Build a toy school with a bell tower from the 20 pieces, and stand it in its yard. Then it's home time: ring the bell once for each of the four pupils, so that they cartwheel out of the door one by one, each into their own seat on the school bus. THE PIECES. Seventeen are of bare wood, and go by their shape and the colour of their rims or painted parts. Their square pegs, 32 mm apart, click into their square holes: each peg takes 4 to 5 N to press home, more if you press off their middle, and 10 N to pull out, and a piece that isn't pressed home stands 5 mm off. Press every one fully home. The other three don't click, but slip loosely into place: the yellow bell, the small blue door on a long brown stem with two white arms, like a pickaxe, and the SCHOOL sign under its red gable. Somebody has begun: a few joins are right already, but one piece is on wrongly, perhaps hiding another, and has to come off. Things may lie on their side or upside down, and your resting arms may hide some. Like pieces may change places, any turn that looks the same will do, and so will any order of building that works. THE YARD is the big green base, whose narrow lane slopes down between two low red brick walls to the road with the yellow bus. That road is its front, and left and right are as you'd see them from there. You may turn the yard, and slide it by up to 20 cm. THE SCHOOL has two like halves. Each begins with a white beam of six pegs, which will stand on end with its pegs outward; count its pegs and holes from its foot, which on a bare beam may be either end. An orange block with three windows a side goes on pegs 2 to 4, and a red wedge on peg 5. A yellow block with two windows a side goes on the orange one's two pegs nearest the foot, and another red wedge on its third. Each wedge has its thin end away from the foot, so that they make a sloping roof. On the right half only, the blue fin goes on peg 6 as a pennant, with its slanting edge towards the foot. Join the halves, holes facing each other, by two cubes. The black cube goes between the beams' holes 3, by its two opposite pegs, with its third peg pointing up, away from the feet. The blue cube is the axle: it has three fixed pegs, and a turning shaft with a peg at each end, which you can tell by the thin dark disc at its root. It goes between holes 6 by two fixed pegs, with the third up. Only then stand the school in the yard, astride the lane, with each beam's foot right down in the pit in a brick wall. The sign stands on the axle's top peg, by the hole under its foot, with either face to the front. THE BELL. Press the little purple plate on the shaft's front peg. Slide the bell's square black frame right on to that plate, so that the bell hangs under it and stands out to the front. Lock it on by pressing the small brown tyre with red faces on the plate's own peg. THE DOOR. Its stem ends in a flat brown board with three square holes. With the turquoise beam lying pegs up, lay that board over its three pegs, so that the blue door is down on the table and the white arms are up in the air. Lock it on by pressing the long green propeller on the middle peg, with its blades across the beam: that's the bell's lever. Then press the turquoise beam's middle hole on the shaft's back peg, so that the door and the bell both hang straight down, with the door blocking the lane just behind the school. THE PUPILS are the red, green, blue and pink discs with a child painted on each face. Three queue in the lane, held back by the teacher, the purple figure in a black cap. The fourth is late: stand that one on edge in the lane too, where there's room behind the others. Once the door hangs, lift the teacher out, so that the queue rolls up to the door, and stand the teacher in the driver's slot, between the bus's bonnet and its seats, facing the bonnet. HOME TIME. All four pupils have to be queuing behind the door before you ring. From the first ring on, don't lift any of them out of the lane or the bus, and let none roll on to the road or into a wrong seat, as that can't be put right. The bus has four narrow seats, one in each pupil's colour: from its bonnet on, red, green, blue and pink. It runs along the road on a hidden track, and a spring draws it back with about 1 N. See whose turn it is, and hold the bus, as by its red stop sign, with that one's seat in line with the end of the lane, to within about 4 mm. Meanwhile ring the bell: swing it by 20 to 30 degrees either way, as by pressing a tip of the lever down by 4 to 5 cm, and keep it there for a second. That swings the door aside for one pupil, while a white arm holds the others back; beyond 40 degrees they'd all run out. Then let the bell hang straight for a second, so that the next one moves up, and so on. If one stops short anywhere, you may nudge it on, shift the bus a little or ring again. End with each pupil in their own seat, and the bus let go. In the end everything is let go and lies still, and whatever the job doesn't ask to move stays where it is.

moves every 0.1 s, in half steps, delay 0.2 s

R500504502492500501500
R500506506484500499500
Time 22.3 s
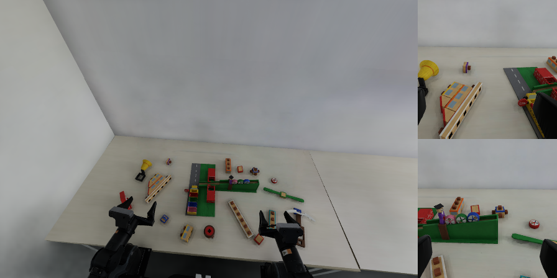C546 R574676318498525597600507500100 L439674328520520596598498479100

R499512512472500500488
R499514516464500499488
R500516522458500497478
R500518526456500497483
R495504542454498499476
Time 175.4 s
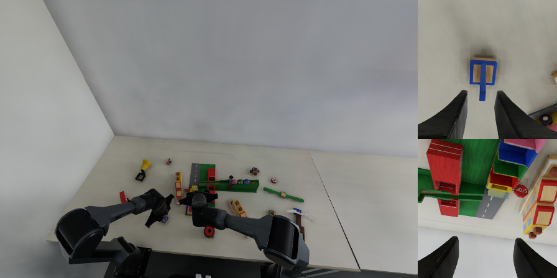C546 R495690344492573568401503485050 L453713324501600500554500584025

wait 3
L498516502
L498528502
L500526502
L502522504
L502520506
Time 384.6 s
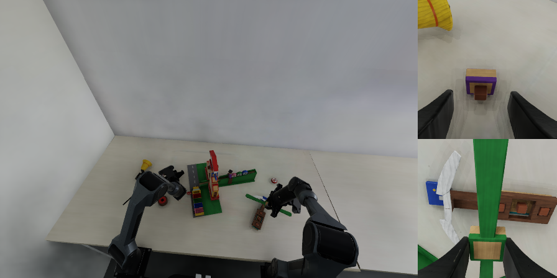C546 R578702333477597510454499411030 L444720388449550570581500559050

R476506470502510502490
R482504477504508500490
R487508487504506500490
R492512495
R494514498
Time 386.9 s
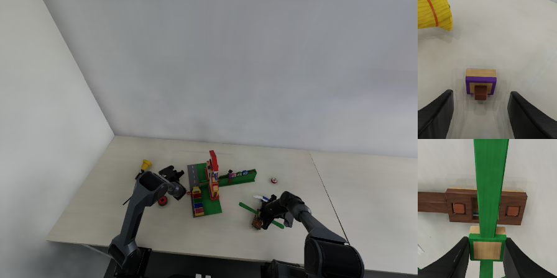C546 R571710326477596513450500414030 L444720388449550570581500559050

R508518501
R508514501
R506514502
R506516500
R506512500
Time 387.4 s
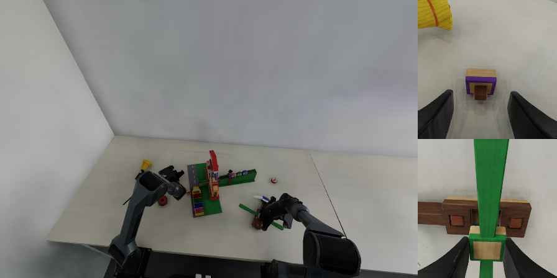C546 R572714326478597513449500414030 L444720388449550570581500559050

R506510500
R504508502
R504508502
R502508502
R502506500
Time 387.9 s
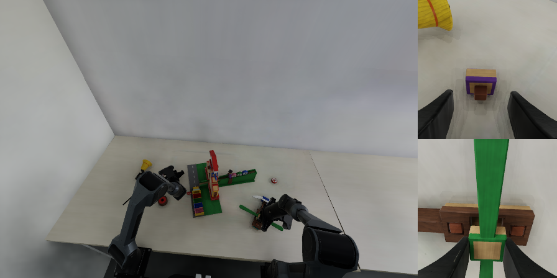C546 R572716326478597513449500414030 L444720388449550570581500559050

R502502500
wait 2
R504502500
R506504500
R506502500
hold
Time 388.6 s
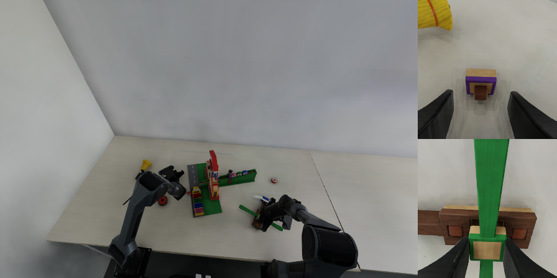C546 R573717326478597513449500414030 L444720388449550570581500559050

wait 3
R500504498
R500506498
R500508500
R500506500
R500506500
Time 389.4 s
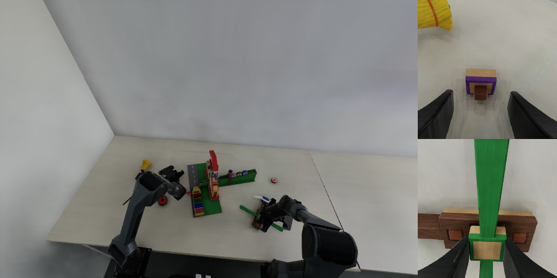C546 R573718326478597513449500414030 L444720388449550570581500559050

R500506500
R500506500
R500508500
R500510498
R500512498
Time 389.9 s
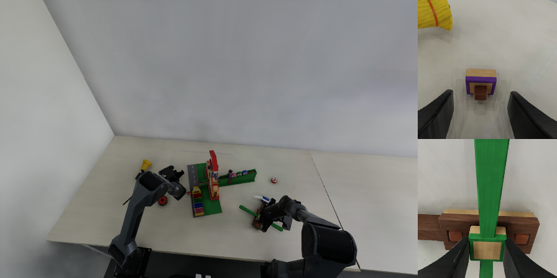C546 R573718326478596514449501414030 L444720388449550570581500559050

R502512498
R502506500
hold
hold
hold
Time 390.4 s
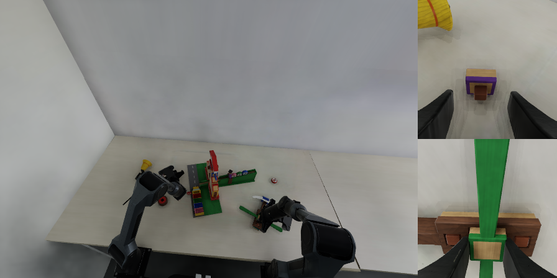C546 R573719326478597513449500414030 L444720388449550570581500559050

R500500500
R500500500500502500514
R500500500500502500508
R500500500500502500506
hold
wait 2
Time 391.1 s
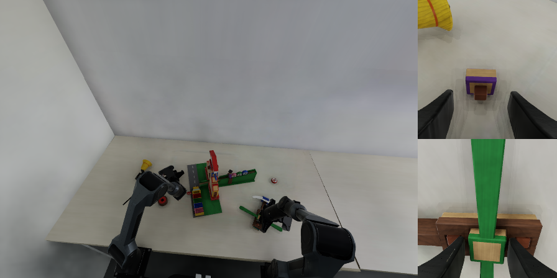C546 R573720326478597514449501414038 L444720388449550570581500559050

R498494498
R498488498
R500482500
R500478500
R496480502500496500474
R492480507500496500474
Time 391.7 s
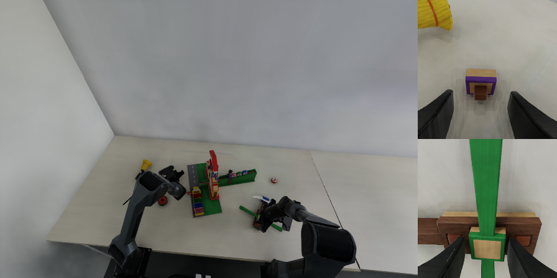C546 R573719326478597514447500415038 L444720388449550570581500559050

R492486507500496500482
R494488506502498500482
R496494502502496500482
R498498500500496500490
R498502498
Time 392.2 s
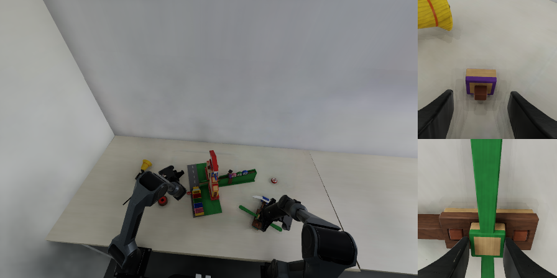C546 R573717326478597514447500416030 L444720388449550570581500559050

R498506494498496498490
R497510492
R497512490496496500490
R497514488494496500490
R497514488494496500490
R497516484494496500490
R499518484494496500490
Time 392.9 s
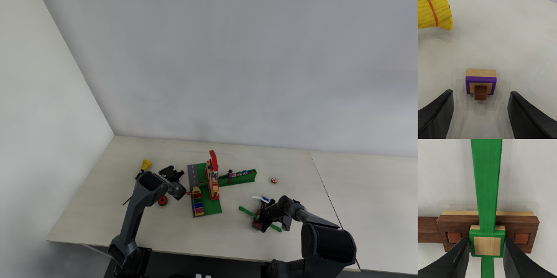C546 R572719325478597512447499415030 L444720388449550570581500559050

R497518484492494501490
R497516488494494500490
R495516486494494500490
R493514484494494498490
R495514482494494498490
R498516478494494500490
R501516480494496500490
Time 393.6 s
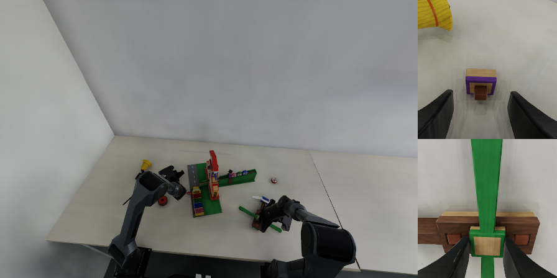C546 R572719325478597512447499415030 L444720388449550570581500559050

R503516484494494500490
R499514486494494500490
R495516484494494498490
R495516482492494499490
R497516484492496499490
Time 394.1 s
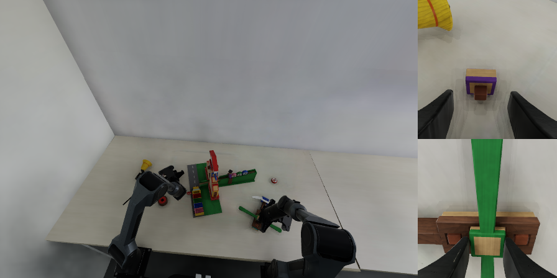C546 R572719325478597513447499415030 L444720388449550570581500559050

R497504490496496500490
R498494496498496500490
R498484502500496500490
R499474512504498500490
R499476510504498500515
R501484508504498500515
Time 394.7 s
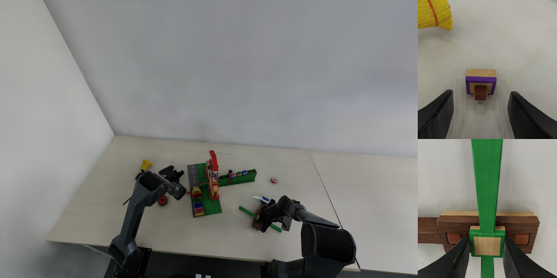C546 R572718325478597513447499415030 L444720388449550570581500559050

R500488506504496498511
R500490506
R500492504
R498492504
R498494504
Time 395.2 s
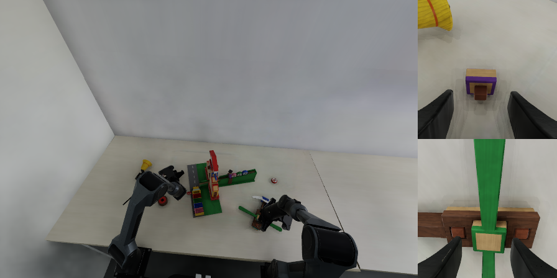C546 R573717326478597514447500415044 L444720388449550570581500559050

R498496502
hold
hold
hold
hold
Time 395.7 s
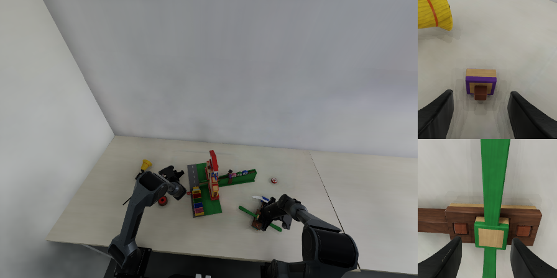C546 R572716326479597514448501415044 L444720388449550570581500559050

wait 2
R496500498500500500468
R490500497500500500468
R492500497500500500481
R496502498
R500506494498502500500
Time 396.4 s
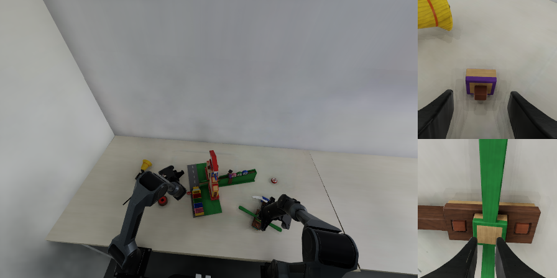C546 R571716327479597515448501414013 L444720388449550570581500559050

R499512490496500500500
R501516488
R501518486494500500500
R501522484494500500500
R501522484494500500500
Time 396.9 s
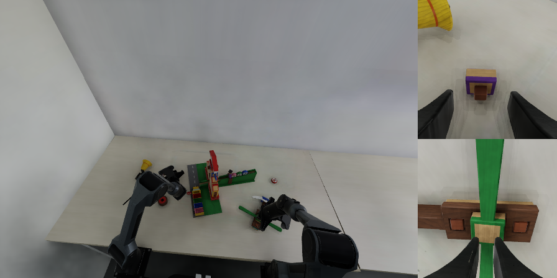C546 R571716326478597513448500414013 L444720388449550570581500559050

R501524484494500500500
R499522486494500500500
R499524484494500500500
R499526480492500501500
R501526484492500501500
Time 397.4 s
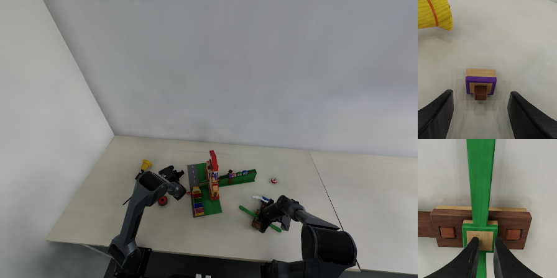C546 R571718324478597511449498414013 L444720388449550570581500559050

R501524486492502501500
R499520484494502500500
R495518482
R499518480494502500500
R502518478494502500500
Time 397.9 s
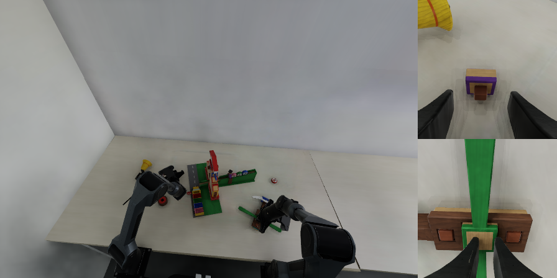C546 R571719324478597510450498414013 L444720388449550570581500559050

R505518480494502500500
R505518482494500500500
R503518482494500500500
R499518482494502500500
R499518482494502500500
R501518482494502500500
R501506490496502500500
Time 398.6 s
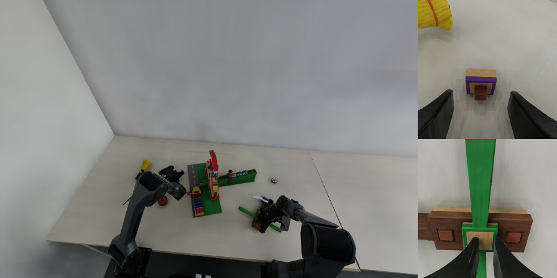C546 R571719324478597511450498414012 L444720388449550570581500559050

R500496498500502500500
R500486504502504500500
R503476514506504500500
R503480512506504500532
R500490506502502500532
R500498500500500500519
hold
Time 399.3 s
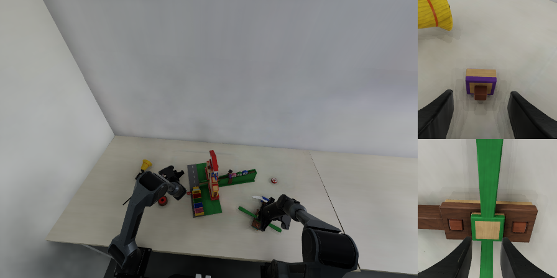C546 R571716326478597514448501415041 L444720388449550570581500559050

hold
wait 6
R506480496
R510458493
R509460485497498510500
R504472476495496518500
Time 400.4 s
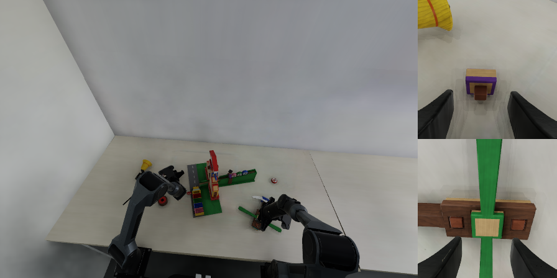C546 R571713326478596514449501414044 L444720388449550570581500559050

R494494474498492530500
R485508481503492538500
R481516489509494541500
R479520493513496543500
R484516503521502541500
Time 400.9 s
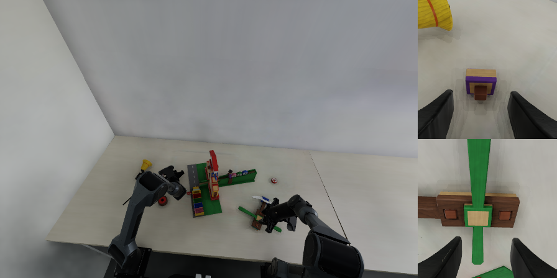C546 R571710322460591514453492412044 L444720388449550570581500559050

R489514511527506536500
R497514518530510528500
R503514520528510522500
R505510516521508517500
R501512508511506509500
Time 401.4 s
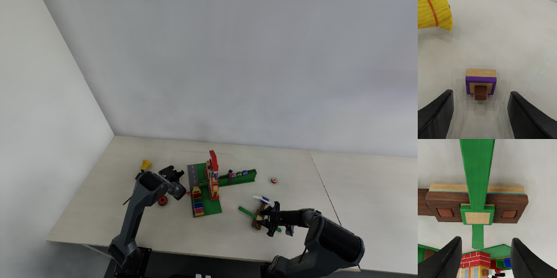C546 R571713325442576530452498412044 L444720388449550570581500559050

R496514500505504508500
R496518498500504506500
R500522496500504504500
R500524498
R502520496
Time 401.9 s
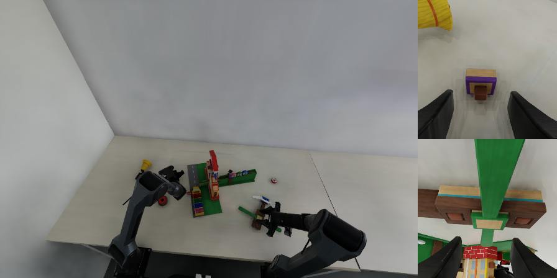C546 R571715326439571535451501413044 L444720388449550570581500559050

R502514496
R502510496
R502510494
R502510494
R502510494
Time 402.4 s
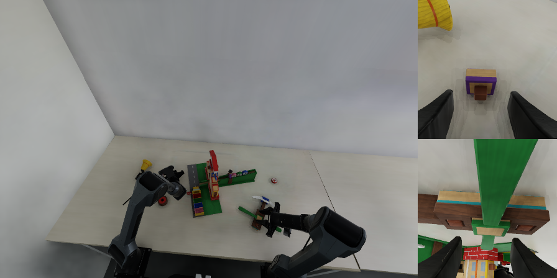C546 R571716327439571536451502413044 L444720388449550570581500559050

R502506496
R500504498
hold
hold
hold
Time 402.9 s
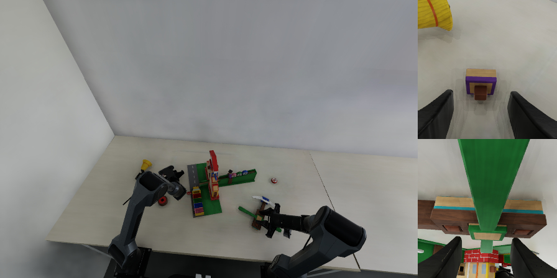C546 R571718326440571536449500414044 L444720388449550570581500559050

hold
R500502500
R500506500502502502500
R500508500
R500508500
R502508500
R502508500
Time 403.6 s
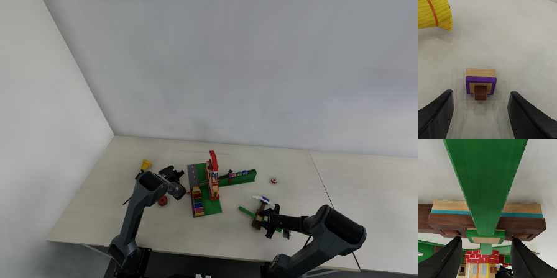C546 R571719326439570537449500414044 L444720388449550570581500559050

R502510500
R502512500
R502512500498500496490
R502512498498498496490
R504510498498498496494
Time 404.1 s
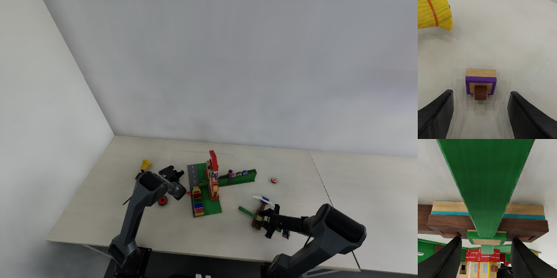C546 R571719326439569538448501415040 L444720388449550570581500559050

R504510496
R504510496
R504510496
R504512496
R504514496
R504514496496498496465
R504514496496498496465
R504512498498500496470
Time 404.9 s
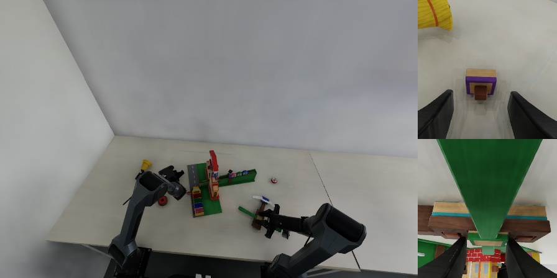C546 R570719326438568538448501415030 L444720388449550570581500559050

R504512498498500496471
R504512496496498496471
R504512496
R504512498
R504512498
R504512498
R504512496
R504512498
R504512498
R504512498
R504512496
R504512498
R504512498
R504512498
R504512496
R504512498 L494504504
R504512498 L491510511
R504512498 L487512515
R504512496 L489514517
R504512498 L495510512
R504512498 L497510510
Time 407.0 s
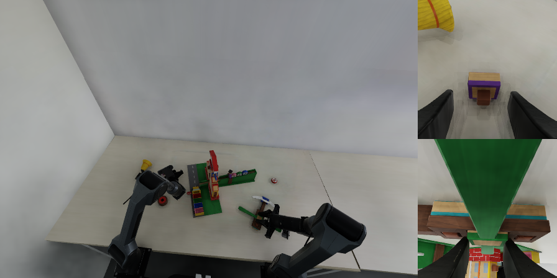C546 R570719326438568538448501415030 L442721390448550570581501559050

R504512498 L497510510
R504512498 L497510512
R504512496 L495512512
R504512496 L497512514
R504512498 L499512512
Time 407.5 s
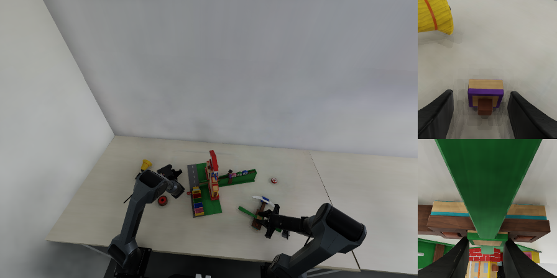C546 R570719326438568538448501415030 L440722392448549570581501559050

R504512498 L501508508500500496460
R504512498 L502506504500500496460
R504512496 L504506502500500496465
R504512498 L504506502500500498470
R504512498 L504506502500502498470
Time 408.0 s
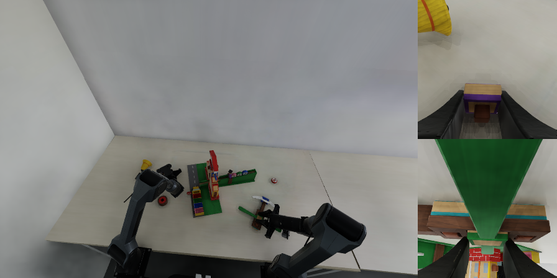C546 R570719326438568538448501415030 L439723393448550570581501559031

R504512498 L504504500500502498470
R504512496 L502504500
R504512498 L502504498
R504512498 L502504498
R504512498 L500504498
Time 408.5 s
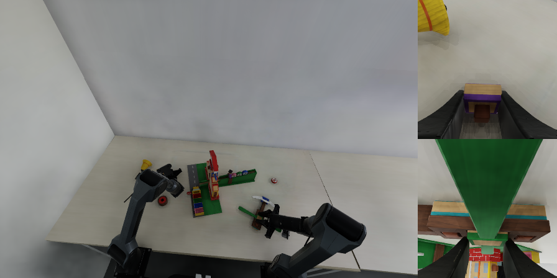C546 R570719326438568538448501415030 L440723394449549570581499559031

R504512498 L500504498
R504512496 L500504498
R504512498 L500504498
R504512498 L500504498
R504512496 L500504498
R504512498 L500504498
R502512496 L500504498
R504512498 L500504498
R504512498 L500504498
R502492498 L500478498
R502470498 L500454498
R512456499499494488490 L515436509492508497490
R520448505505488482490 L528420524490516495490
R531458512512480473490 L543420537489528491490
R535472516514476469490 L553424546491536489490
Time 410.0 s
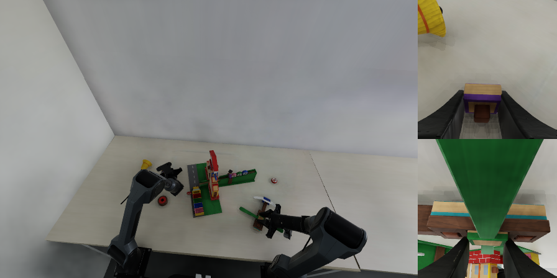C546 R573716326443574536449502414030 L442718394454556569584500555031

R541480517516472465490 L562426548493542488490
R548484521515472461490 L563424546495544490490
R535486518512480471490 L542438533502528494490
R538484521514480471490 L540432529504530496490
R544482525516478467490 L544424531506534494490
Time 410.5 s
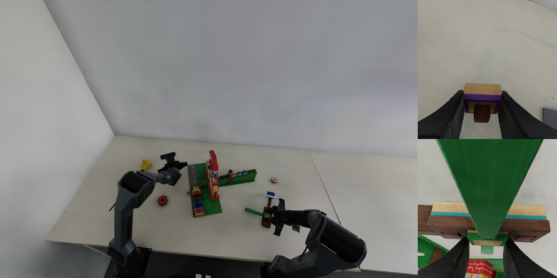C546 R580713328454583533465517408030 L455709401481566572596496529031

R536482524514482473490 L534430528508526495490
R542480525514482469490 L538426523510528497490
R546476529516478465490 L542422521510534497490
R557470536519474459490 L549414519510544497490
R561466542521474456490 L553412516512546499490
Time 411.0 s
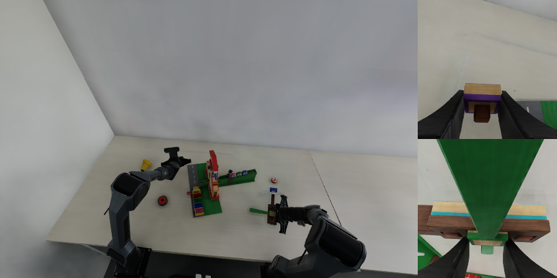C546 R587712330466588533480527406030 L464702404500568574599492507031

R559460544521474454490 L551418508514546499490
R559456544521474454490 L550424502514546501490
R559452544521474454490 L546430497514548501490
R559448546521474454490 L546432493514550503490
R555444546521476452490 L543438489516550503490
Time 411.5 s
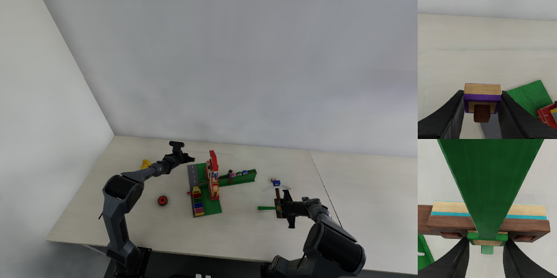C546 R598708336483591537505539408030 L475693403526566570596490474031

R553440546521476452490 L541442485516548503490
R551436544521476452490 L539448479516548503490
R551432544521474452490 L536450475516546501490
R547428545521474450490 L534456472516548501490
R545424545523476450490 L534462470516548499490
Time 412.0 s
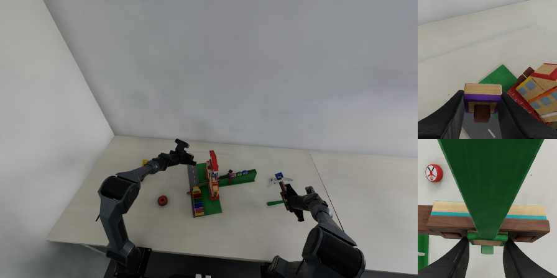C546 R606701342501590545531542415030 L484689397549565558581491441031

R541420543523476450490 L530466466516548497490
R537418543523476450490 L529470462516548497490
R533414542523476450490 L527474458518548495490
R531412542523476452490 L527476456518548493490
R527408540523476452490 L525476454517548491490
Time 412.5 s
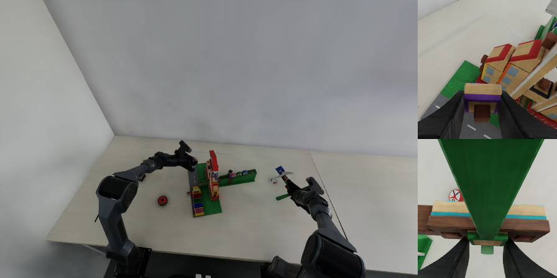C546 R613693348518582554557536426030 L490687387568561540555493417031

R523404540523476450490 L525476452515546487490
R517402537523476450490 L527472452517544485490
R513402535523476450490 L531470454517542485490
R506402534525474452490 L546472471515528487490
R502402532525474452490 L561474488511514491490
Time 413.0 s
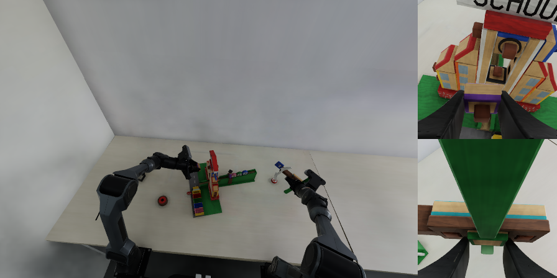C546 R616682353529571564577522440030 L495685375583553517523495403031

R496404528523474452490 L548476503510504493490
R490406525523476454490 L529476510510500495490
R483408521523476454490 L511478517510496497490
R479410520523474454490 L503480520510494497490
R475410518523474454490 L501480520510494497490
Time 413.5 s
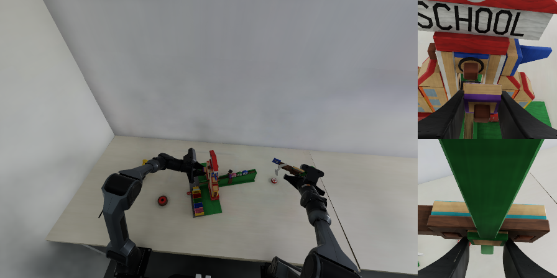C546 R615670357534555576590502457030 L502685371586551510514496401031

R471410516523474454490 L501480520510494497490
R467410514523472454490 L503482516508496497490
R463412515525472456490 L501486510506498498490
R457414515525472456490 L500490506
R453416515525470458490 L500494502
